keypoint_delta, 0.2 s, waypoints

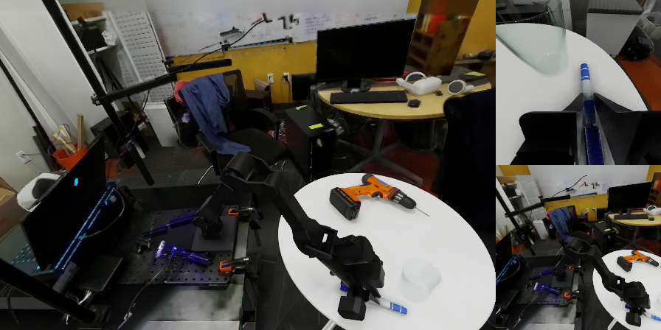R 223 686 245, 62 70 -35, -49 0 -87, 12. Camera 706, -10 62 78, 99 16 0

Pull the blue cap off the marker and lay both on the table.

R496506502488506492500506513
